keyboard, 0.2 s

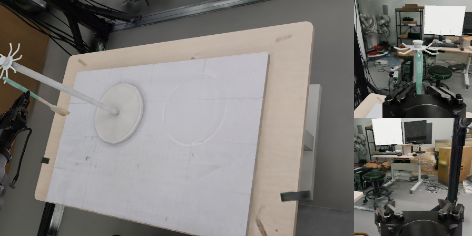R 155 730 240, -8 26 96, 100 1 8, 88. L -814 513 379, -4 33 94, 100 -2 5, 12. Camera 869, -53 78 33, 83 56 0

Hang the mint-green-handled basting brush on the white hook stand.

L> f2 w4 i2 x12
